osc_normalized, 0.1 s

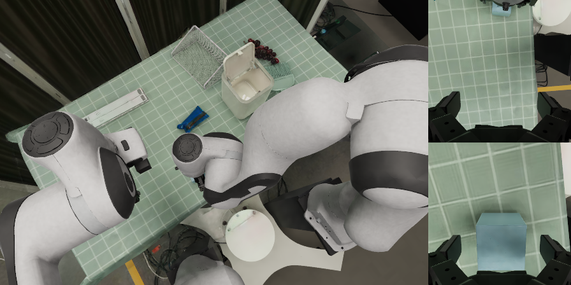R 304 99 49, 0 0 -100, -100 9 0, 85. L 322 259 304, -4 0 -100, -100 0 4, 85. Camera 141 113 964, 24 -12 -96, -47 -89 0

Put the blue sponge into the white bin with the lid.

[0.000, 0.001, -0.016, 0.000, 0.000, 0.000, -1.00, 0.000, 0.000, 0.000, 0.000, 0.000, 0.000, -1.00]
